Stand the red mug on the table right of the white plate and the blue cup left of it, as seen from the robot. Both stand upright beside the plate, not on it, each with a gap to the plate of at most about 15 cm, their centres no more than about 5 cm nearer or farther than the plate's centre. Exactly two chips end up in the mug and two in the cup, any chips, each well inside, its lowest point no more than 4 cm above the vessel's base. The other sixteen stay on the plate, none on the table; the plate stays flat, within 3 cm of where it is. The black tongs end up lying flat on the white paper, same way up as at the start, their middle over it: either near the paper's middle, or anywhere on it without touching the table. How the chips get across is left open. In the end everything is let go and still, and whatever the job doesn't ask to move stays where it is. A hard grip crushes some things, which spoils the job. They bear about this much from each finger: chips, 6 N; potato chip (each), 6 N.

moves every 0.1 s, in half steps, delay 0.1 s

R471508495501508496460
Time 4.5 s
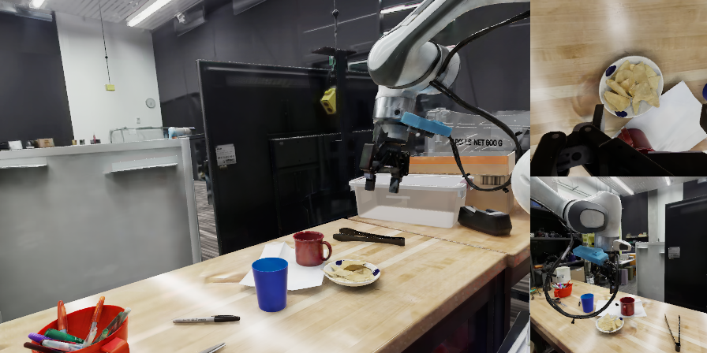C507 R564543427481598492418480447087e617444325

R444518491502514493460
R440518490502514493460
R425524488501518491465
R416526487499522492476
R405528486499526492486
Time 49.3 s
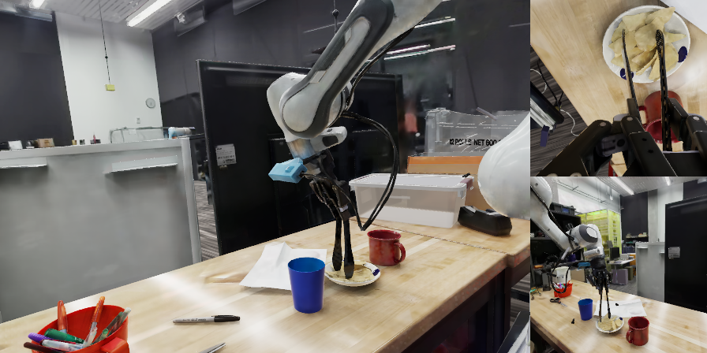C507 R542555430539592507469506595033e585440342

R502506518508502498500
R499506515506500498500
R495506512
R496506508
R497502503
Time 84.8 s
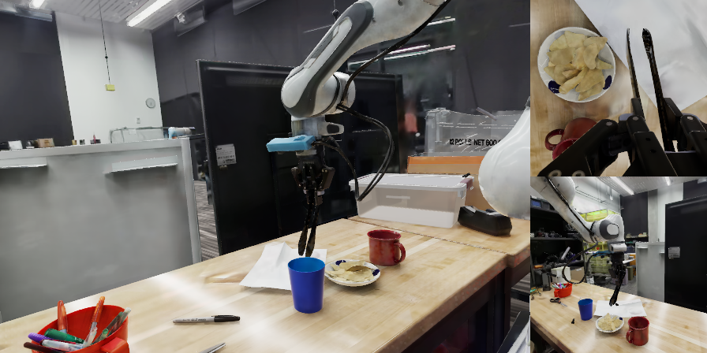C507 R529550453504600501436502577025e587442358

R494500508
R494500508
R497500505
hold
hold
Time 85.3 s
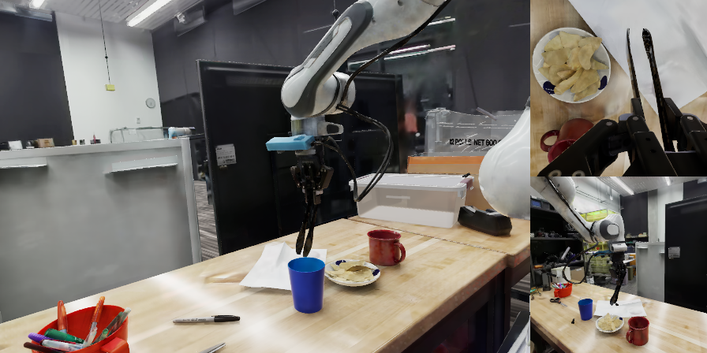C507 R528550454502600502436500577025e587442358

hold
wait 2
R501498477508500491500
R500492454513500483500
R501490437520500477500
R506484433523502474500
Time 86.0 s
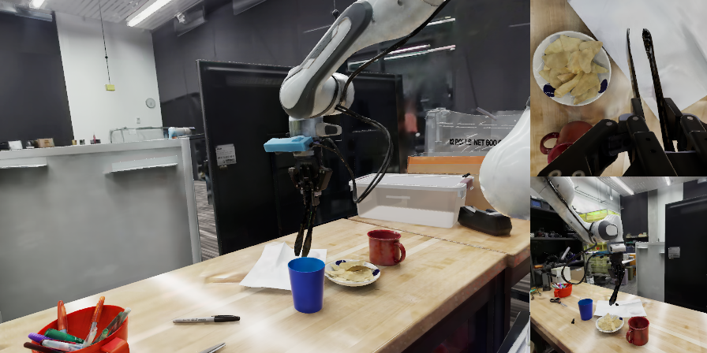C507 R526550451505600504435501576025e587441355

R512480439526502475500
R520480452524504478500
R524484465521504481500
R525488473517504482500
R522490478516504484500
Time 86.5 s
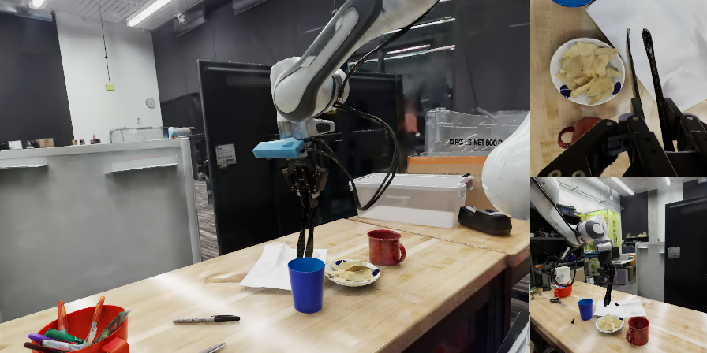C507 R525548442514598512434500575025e587440347

R521492481514504485500
R519492481514504485500
R519490481514504485500
R520490483512504486500
R519490488511504488500
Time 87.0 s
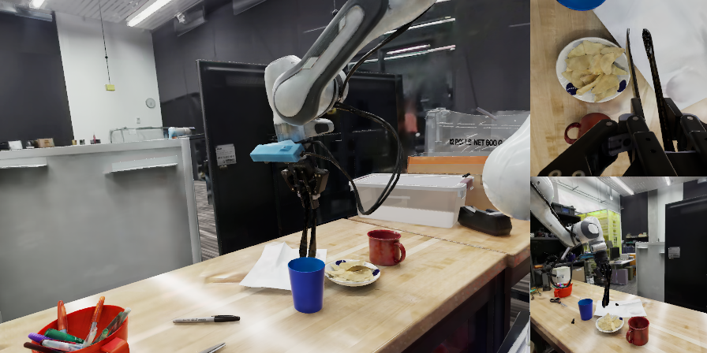C507 R525548438518597517434499575025e587440344

R521490493509504489500
R522490497509504489500
R523490499507504489500
R522490497507504489500
R518492496506504492500
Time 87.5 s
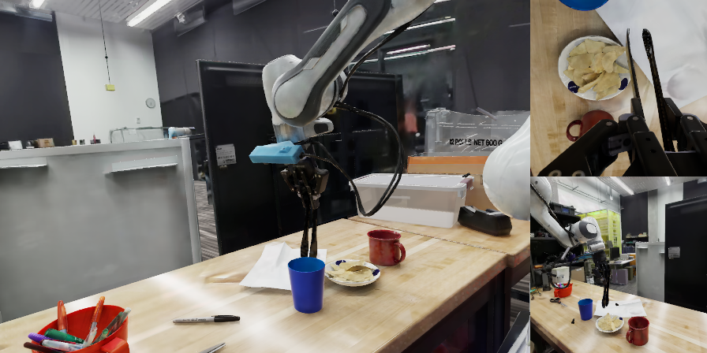C507 R526548437521596519434499576025e587440342

R514492498504504494500
R508496499
R507498502
R503500503
R501502504
